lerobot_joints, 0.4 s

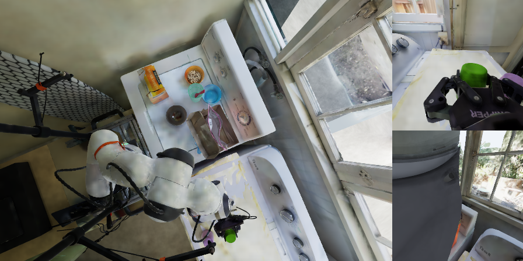R joints -25 46 -25 -112 -118 137 -12, 336 -606 108, -8 -94 -33, -100 8 0, 61. Camera 358 -79 1171, 3 7 -100, 92 -40 0
{"j1.pos": -25.3, "j2.pos": 46.5, "j3.pos": -25.2, "j4.pos": -112.3, "j5.pos": -117.9, "j6.pos": 136.8, "j7.pos": -12.1, "grip.pos": 69}

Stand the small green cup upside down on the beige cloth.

{"j1.pos": -25.1, "j2.pos": 53.7, "j3.pos": -25.3, "j4.pos": -107.5, "j5.pos": -121.5, "j6.pos": 133.2, "j7.pos": -6.8, "grip.pos": 24}
